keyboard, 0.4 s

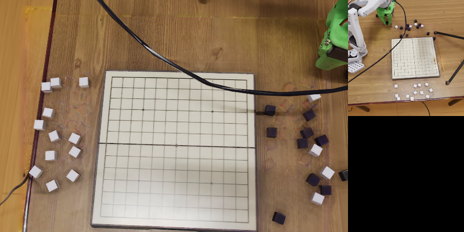R 157 378 157, -1 100 3, 32 -2 95, 9. Camera 417, -4 97 24, 100 4 0

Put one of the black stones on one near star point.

> a37 r14 s19 k1 q2 l1 x9
